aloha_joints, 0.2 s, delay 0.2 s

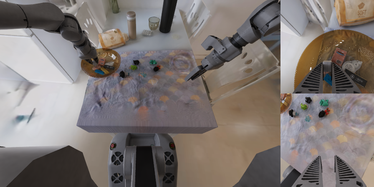R joints 20 -76 -72 -104 112 -79 -9, 435 -253 141, 3 35 -94, 40 -86 -31, 43. L joints -43 53 120 -82 -138 28 40, 640 342 59, 36 9 -93, 22 -97 -1, 26. Base. Head 0 60. Camera 50 26 633, 51 -1 -86, 0 -100 0
[-0.748, 0.933, 2.090, -1.429, -2.404, 0.492, 0.702, 0.21, 0.351, -1.331, -1.251, -1.808, 1.951, -1.386, -0.157, 0.36, 0.000, 0.000, 0.000, 0.000, 1.043]

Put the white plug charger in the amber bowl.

[-0.735, 0.932, 2.090, -1.426, -2.403, 0.470, 0.700, 0.16, 0.351, -1.331, -1.251, -1.808, 1.951, -1.386, -0.157, 0.37, 0.000, 0.000, 0.000, 0.000, 1.043]
